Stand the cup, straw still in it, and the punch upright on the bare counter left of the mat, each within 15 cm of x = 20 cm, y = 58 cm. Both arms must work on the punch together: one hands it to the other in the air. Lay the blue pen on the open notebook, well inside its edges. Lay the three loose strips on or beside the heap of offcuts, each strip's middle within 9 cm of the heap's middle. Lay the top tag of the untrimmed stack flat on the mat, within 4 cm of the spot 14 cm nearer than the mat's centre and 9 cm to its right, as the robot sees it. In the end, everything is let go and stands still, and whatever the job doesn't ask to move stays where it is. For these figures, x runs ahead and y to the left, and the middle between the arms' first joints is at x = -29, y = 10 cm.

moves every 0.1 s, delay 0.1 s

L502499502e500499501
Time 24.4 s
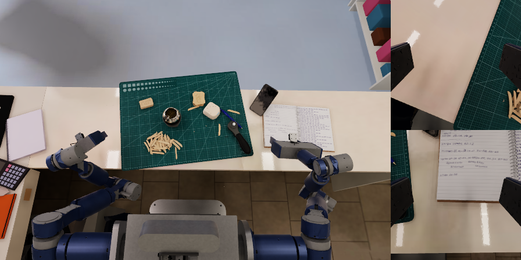C570 R595755333499584554600504496087e617756277 L400758333503586550582469547087e430753284

L508497509500503500500e502497502
L515495517499506501500e504494505
L522492524499508502500e506491507
L529490529499510503500e507488509
L536489532498512503500e508486510
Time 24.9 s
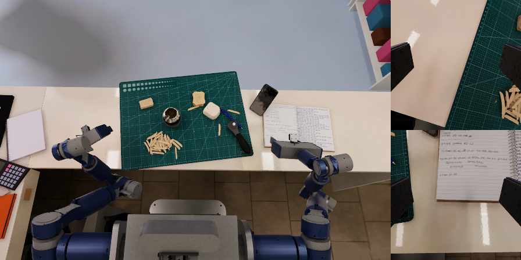C570 R596755333499584554600504496087e617755277 L407756341505588548587473541087e431750287

L543487534498514503500e509483512
L549487535498515504500e510481512
L553488532497515504500e511480512
L557489528497515505500e511478512
L558491524497515505500e511477511
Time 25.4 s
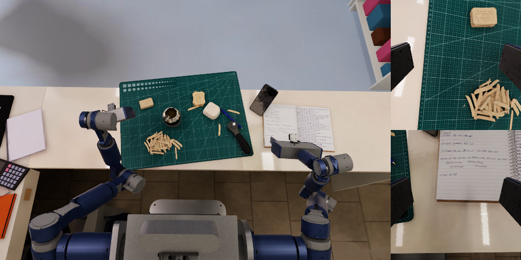C570 R596755333499584554600504496087e617755277 L432750358510591541597481518087e436740293

L558492519496515505500e511476510
L556495514496514506500e511476509
L552497509496512505500e511477507
L548500504496511505500e510478506
L541502501496509506500e509480505
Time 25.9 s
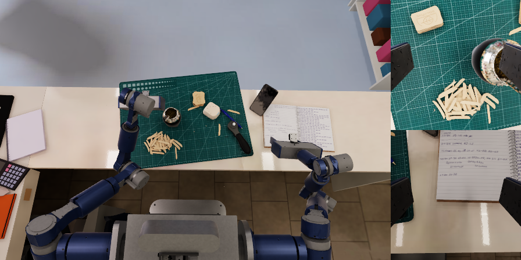C570 R596755333499584554600504496087e617755277 L461748366509595531600492495087e442728297

L535503498496508505500e508481504
L529503497497506504500e507484502
L522503497497504503500e506487501
L515503497498503503500e504490501
L509501498e502495500
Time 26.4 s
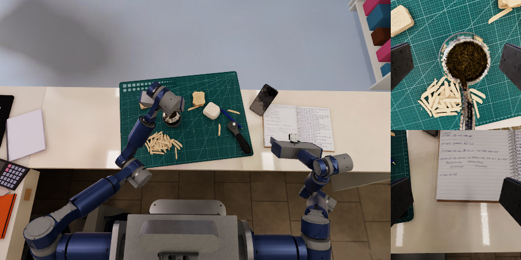C570 R596755333499584554600504496087e617755277 L476749365504597524599500484087e446720299

L505500499e501499500
L502500499
L502500499
L502501499
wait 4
L500507499e499505499
L502520496e497516496
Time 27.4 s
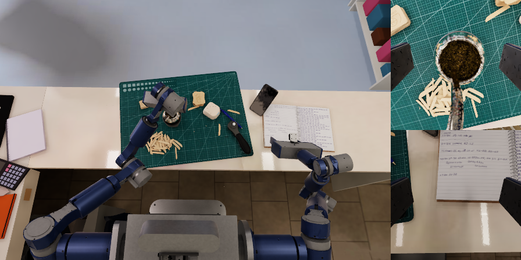C570 R596755333499584554600504496087e617755277 L477750365503597524598501483087e446719299

L502523495e497518495
L500512497e499508497
L500503499
hold
hold
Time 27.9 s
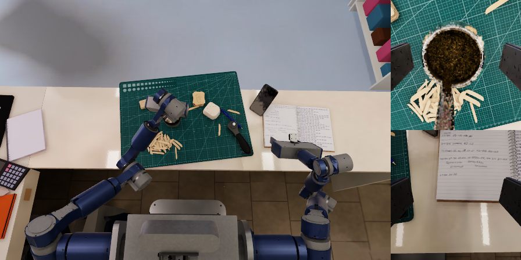C570 R596755333499584554600504496087e617755277 L479756363504597524598500482087e446724297

hold
L500500500500501500460
L500500500500501500460
L500499501500500500476
L500500500499500500478
L500500500500500500478
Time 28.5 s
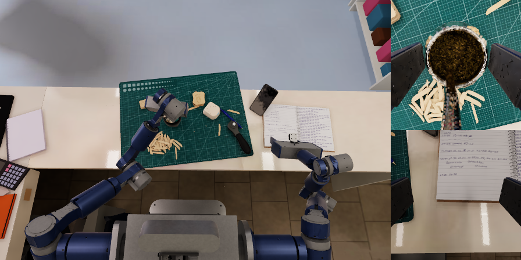C570 R596755333499584554600504496087e617755277 L478756363504597524598501482063e446724298

L500500500500500500478
L500483500
L500464500
L485456503
L471456504
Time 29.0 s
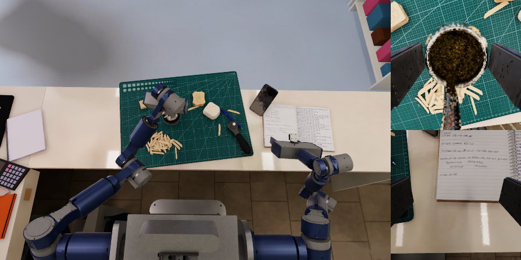C570 R596755333499584554600504496087e617755277 L477747363504597523598500482063e445718300

L461460506
L456465506
L456466507
L455466507
L474480504
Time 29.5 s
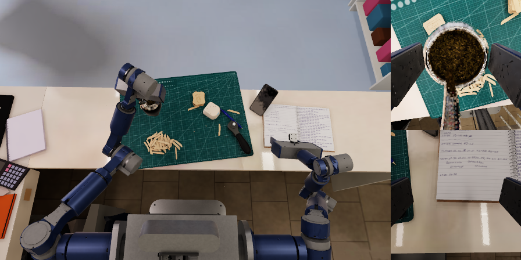C570 R596755333499584554600504496087e617755277 L456727366504597523598500482063e437707307

L494494501
hold
hold
hold
L494503503e495502501
L477513511499501500490e484507505
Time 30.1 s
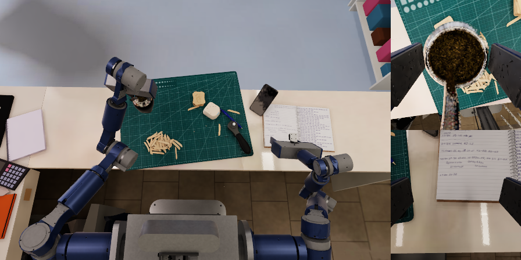C570 R596755333499584554600504496087e617755277 L451724367504597523598500482063e432705309

L454525520497501499490e469512508
L432534525497500499490e455516510
L414538526498499499490e444519508
L402540521e438519504
L393538514e435517498
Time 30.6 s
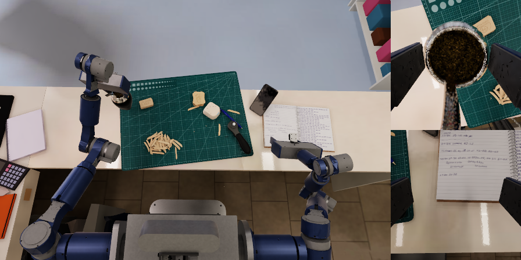C570 R596755333499584554600504496087e617755277 L419739378506598519598498480063e413712312

L391533507e436513493
L397525500502498500490e441509490
L412517494503498501490e451508487
L431511492502498502490e462504488
L458505494e477501492
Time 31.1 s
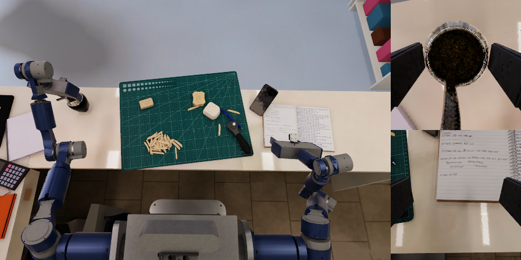C570 R596755333499584554600504496087e617755277 L367753380504597522598500482063e383719309

L484502498e492500497
L498500500
hold
hold
hold
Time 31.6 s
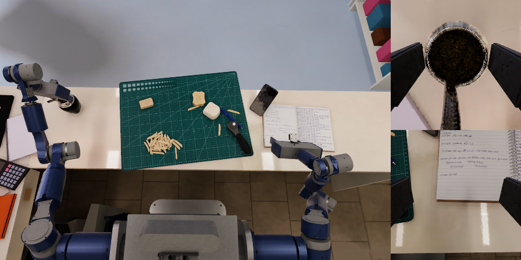C570 R596755333499584554600504496087e617755277 L360755379504597522598500482063e378719307

L500501500
L500502500
L500503500
L500503500
L500502500
L500502500
L500503500
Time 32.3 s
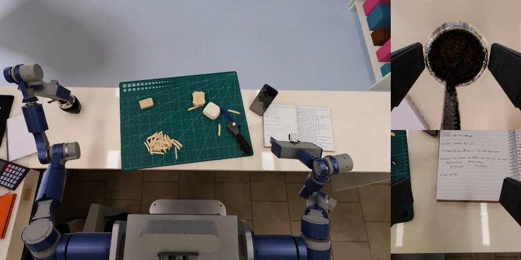C570 R596755333499584554600504496087e617755277 L360756379504597522598500482063e378720307

L500503500
L500502500
L500502500
L500503500e495503497
L500503500e495503497
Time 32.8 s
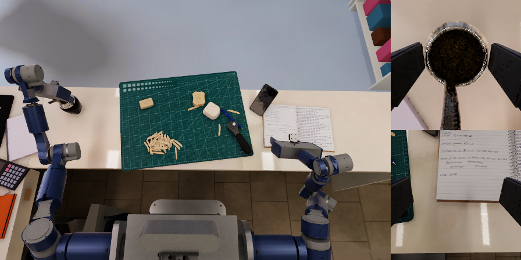C570 R596755333499584554600504496087e617755277 L360757379504597523598500482063e378720307

L500500500
L500500500
hold
hold
L500501500500500500524
L500500500500500500524
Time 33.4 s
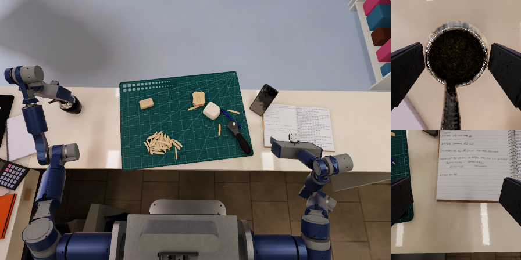C570 R596755333499584554600504496087e617755277 L360757380504597523598500482069e377721307

L500500500500500500511
hold
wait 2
L500480500
L500460500
L515453499501508498500
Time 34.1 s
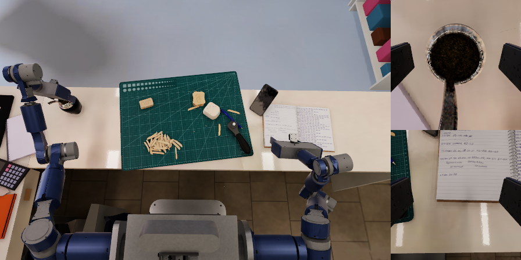C570 R596755333499584554600504496087e617755277 L360752380504597523598500482086e377718307

L530454497503516496500
L520475498502510498500
L505494500
hold
hold
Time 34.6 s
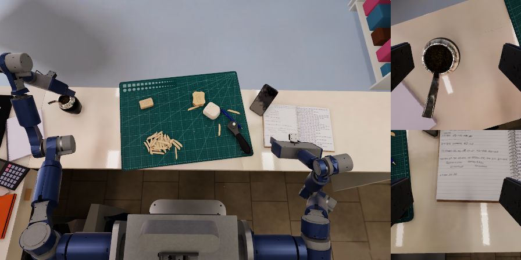C570 R596755333499584554600504496087e617755278 L368737379510596524595498468086e378709310

hold
R497500503500499501500e498500501
R489499511500494502500e494500504
R479498522500489503500e488499508
R468499531500485505500e483498511
R459500537500481506500e478498513
R452503540500478505500e475496515
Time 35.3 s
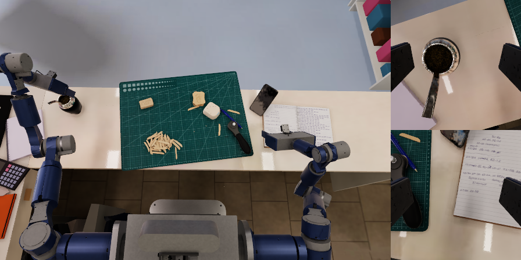C570 R585755344483584552598510515087e611755281 L368737379510596524595498468086e378709310

R445505543502477503500e473494516
R440509541503476502500e471493516
R436513537503476500500e470491515
R436515531503477498500e471489515
R439518525504479496500e474489513
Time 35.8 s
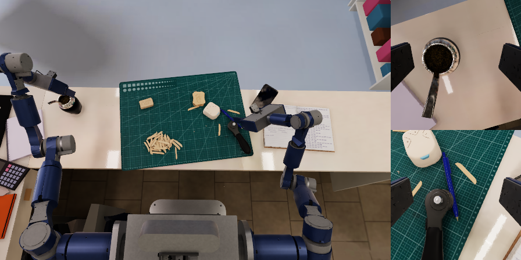C570 R554760365459581542581511557087e597752289 L368737379510596524595498468086e378709310

R446518519504481495500e477490510
R455516514504484495500e480491509
R466513509503488496500e486493506
R481507504502493498500e492496503
R493502501e497499500
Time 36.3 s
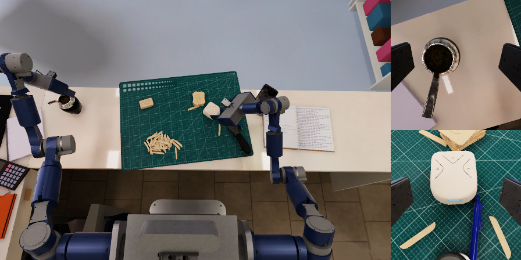C570 R530768374455582534561501579087e586747294 L368737379510596524595498468086e378709310

hold
hold
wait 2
R497507503e498502498
R491522506e493505495
R490525506e493506494
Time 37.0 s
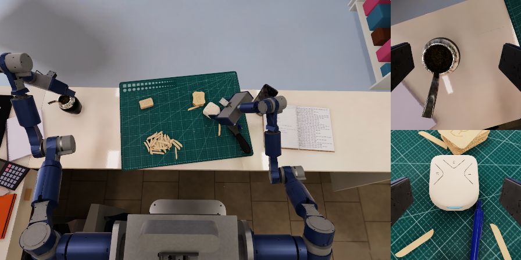C570 R528771376454582535560499580087e585747294 L368737379510596524595498468086e378709310

R495513502e497503497
R499502500
hold
hold
hold
R500500500500499500460
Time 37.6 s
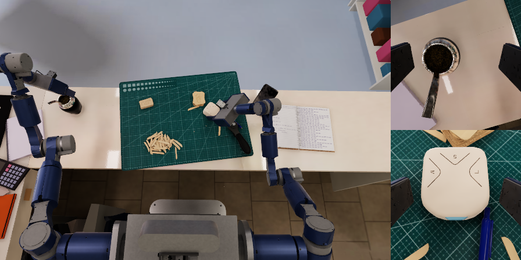C570 R526776376455582534560500580087e584749293 L368737379510596524595498468086e378709310

R500500500500499500460
R500500500500500500481
R500500500500500500485
R500500500500500500485
R501500500500500500485
